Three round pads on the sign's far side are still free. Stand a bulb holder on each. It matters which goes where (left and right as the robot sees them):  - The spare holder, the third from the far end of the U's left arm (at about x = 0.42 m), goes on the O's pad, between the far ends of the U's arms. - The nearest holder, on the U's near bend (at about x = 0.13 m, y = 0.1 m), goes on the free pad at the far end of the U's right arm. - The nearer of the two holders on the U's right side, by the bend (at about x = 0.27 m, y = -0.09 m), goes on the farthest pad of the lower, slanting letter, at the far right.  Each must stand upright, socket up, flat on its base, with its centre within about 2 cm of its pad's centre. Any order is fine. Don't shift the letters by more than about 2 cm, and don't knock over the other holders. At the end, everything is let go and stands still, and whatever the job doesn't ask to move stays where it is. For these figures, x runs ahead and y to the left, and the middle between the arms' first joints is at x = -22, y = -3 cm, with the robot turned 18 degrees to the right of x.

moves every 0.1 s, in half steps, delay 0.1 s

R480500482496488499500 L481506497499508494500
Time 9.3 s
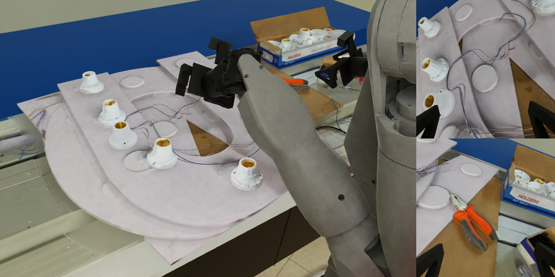C538 R593618490447534577573472563089e692626370 L493604423458560567589542518090e577635326

R464500467492478497500 L463510497498518489500
R452500457489470495500 L440510497498522489500
R453494459490470493500 L438504503500524488500e413508524
R451494461490468493500 L441506502500524486500e412504521
R451494458491468496500 L441508502500524486500
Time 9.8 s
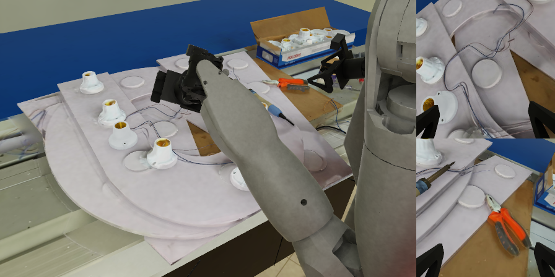C538 R580618478431543558554478581089e695626378 L481608420477566571595531502090e561636327

R453494459492470495500 L442510500499526487500
R451496458492470495500 L437510497498524489500
R448494459491470496500 L441510499499524487500e392486479
R452494464492470495500 L439508498499524487500e388478467
R452496464492470495500 L435510493497524486500e383472464
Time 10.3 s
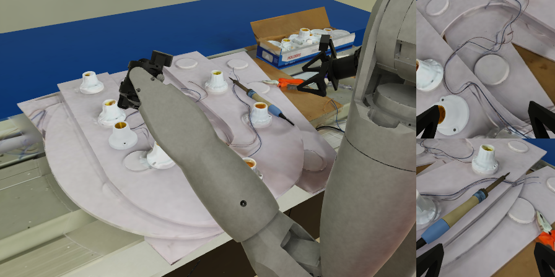C538 R566617465418548532528486595089e696626393 L468612419500569573596520481090e539634326

R452498464492472495500 L427514491495524485500e386466470
R452500464490472493500 L428510493497526486500
R455498466489470495500 L437506494497524486500
R474496488495482497500 L460500500499514490500e428468474
R481498497498488496500 L472498503500512493500e434466462
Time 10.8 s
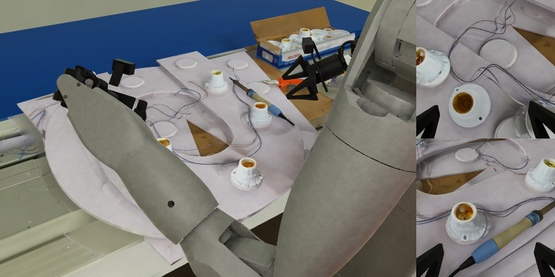C538 R553616454415552506503494600089e692626408 L451615417520569569593509464090e517627320

R478502486496486495500 L476506494497514493500
R477506480493484496500 L469510492497512493500
R483498493497490498500 L480504501500510493500e452468475
R492498502e501490534 L489494505503508495500e453466462
R495502497499494497500e504490534 L485498497499506497500
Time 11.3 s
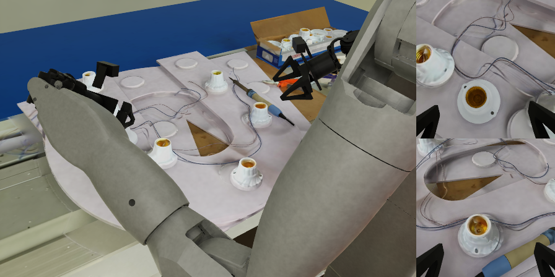C538 R548616449415553495493498600089e688626415 L447616417530569566589504455090e506620315

R498504499501494496500 L486502493498506496500
R495502504499496497500 L492504502501506496500e466472475
R491502499497494498500 L496498507502506494500e461464468
R493504496498494496500 L488498497499506497500
R494502498499496497500 L483500493499504497500
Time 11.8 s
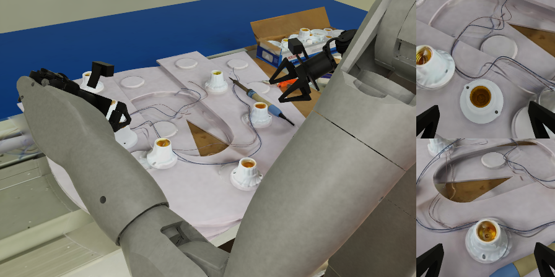C538 R546616446417554489486499599089e688625420 L443617415534570563588501452090e498613308

Re503492521 Le481480485
R503504507e506492516 L507498507e484484485
R506504509 L504496501
R505504511
R504502508 L505500503
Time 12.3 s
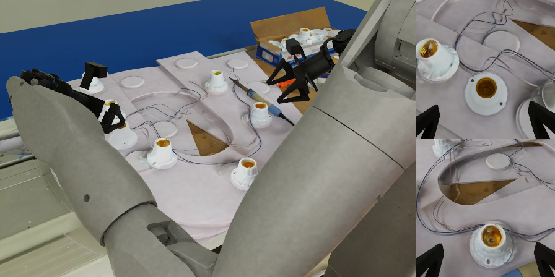C538 R545616445417554487485500599089e687625422 L442617415535569563587501451090e495610305

R504502508 L507500504
R504502505 L505500503
R502502504 L503498502
hold
hold
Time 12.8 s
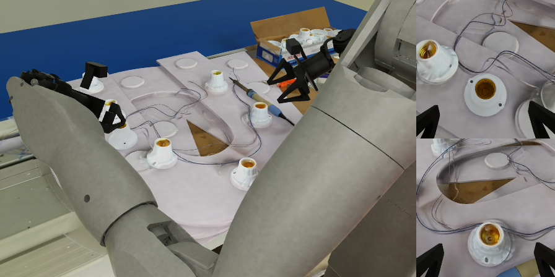C538 R545616446417555488485500599089e687625422 L442617415535569564587500451090e495611306

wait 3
R488516500500500500491 L508516510500500500491
R475534498500500500491 L515532522500500500491
R464554496498500499485 L521552530499500502485e504502498
R458560494497500501490 L521562533499500502490e503502499
R466544497499500502494 L514544519498502499495
R477528499e488502504 L502526508
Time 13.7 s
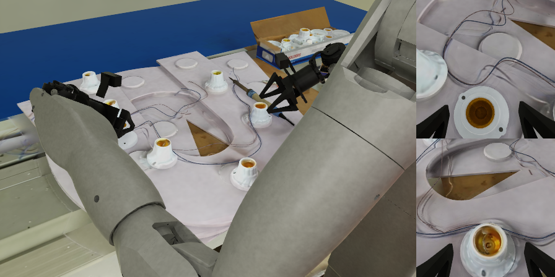C538 R538630446418556488486501599070e684626421 L448629422537569563586499450070e497612307

R484520499e493500507 L501520510
R491508499502498501460 L499512509501498503460
R496502499500500500460 L499506504501500503460e498496496
R499502502500500500460 L497502501499500502460e494494494
R499500497500500500460 L497502498499500502460
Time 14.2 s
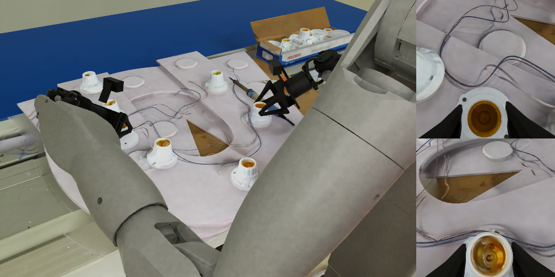C538 R536630446417555488485500599043e682627422 L448630423537568563587500450043e497612307

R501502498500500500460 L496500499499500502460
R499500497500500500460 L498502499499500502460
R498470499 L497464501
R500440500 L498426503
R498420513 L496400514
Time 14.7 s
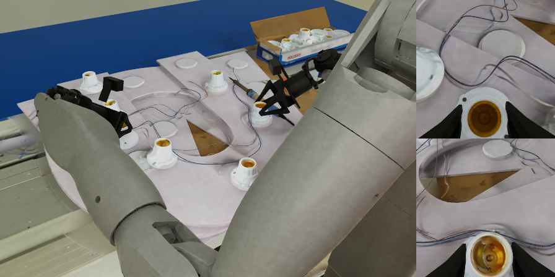C538 R537628446419557488486501599043e681626423 L449627423537569562587498450043e495611307

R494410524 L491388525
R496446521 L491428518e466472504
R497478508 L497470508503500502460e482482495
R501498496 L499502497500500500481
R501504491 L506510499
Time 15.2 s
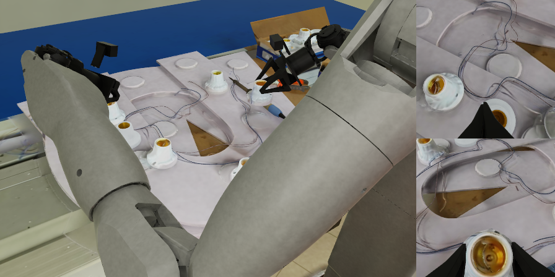C538 R536616450418556489486499599043e678625429 L446611426535569564587502451000e489605308

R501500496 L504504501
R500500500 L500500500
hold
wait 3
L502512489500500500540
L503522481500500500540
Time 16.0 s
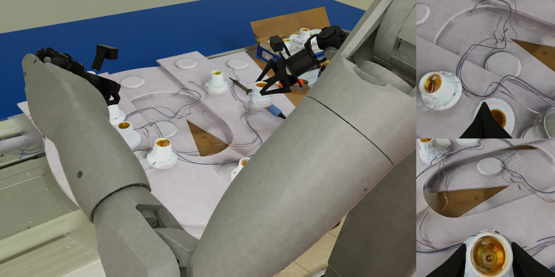C538 R536616450418556489486499599043e678626428 L447612426536569564587501450009e489606307

L505530477498500499540
L504524483498500499540e501492472
L502516487500500500540e498490475
L497512483499500502533
L497514486499500502517
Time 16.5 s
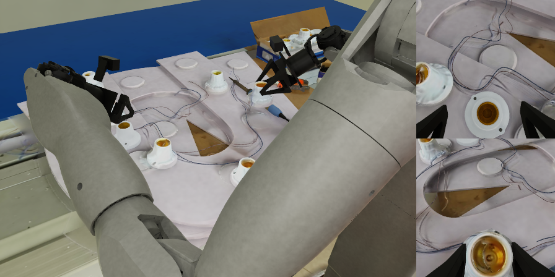C538 R536616450418556489486499599043e678626428 L447617421536569563587500450084e490605303

L500512488500500500506
L499512490
L498510492
L501506496e496492488
Le495492489
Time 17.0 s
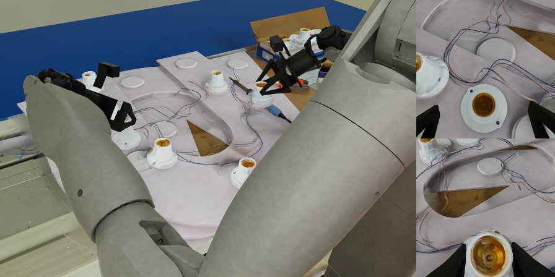C538 R536616450418556489486499599043e678626428 L448619420537568564587500450089e491605301

L498500496
hold
hold
hold
L504528508499500502482
L511556517499500502482
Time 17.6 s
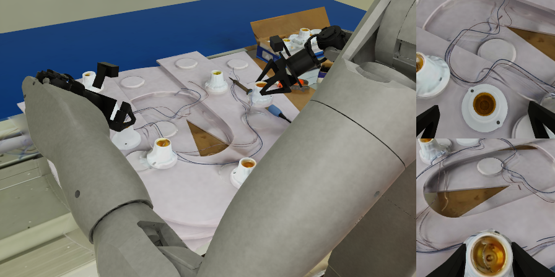C538 R536616450418556489486499599043e678626428 L448621420536568564587501450076e492606300

L514558519498500499490
L510546514
L503532509
L496516507501498503460
L495506504501498503460
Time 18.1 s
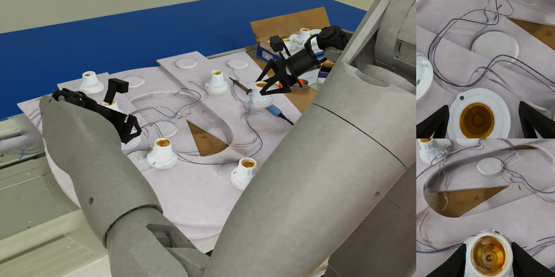C538 R536616450418556489486499599043e678626428 L450632422537568563587500450051e494608302

L496498502499500502460
L499500502499500502460
L496498502501500503460
L497498501500500500460
L499462502
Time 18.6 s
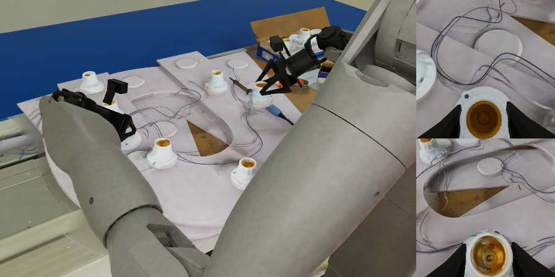C538 R536616450418556489486499599043e678626428 L450631423536569563587500450045e493607302

L498424506
L497398515
L489388524
L493428517
L499470509
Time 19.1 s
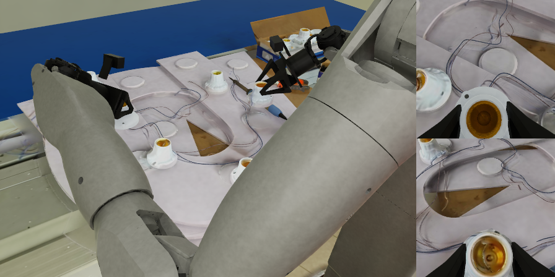C538 R536616450418556489486499599043e678626428 L449612426535569563587501450045e489604304

L504500501
L507508497
L506504499
L506502499
hold
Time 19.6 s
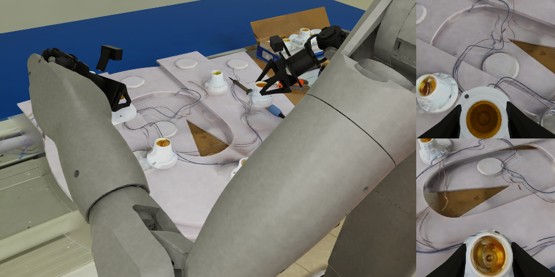C538 R536616450418556489486499599043e678626428 L449612426535569563587501450045e487604305

hold
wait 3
R499504531500510500490 L496494524500494500490
R495508562500520500490 L494490546500490500490
R496508564500520500490 L492488552501490503490
R494512561500520500490 L488482554502490504490
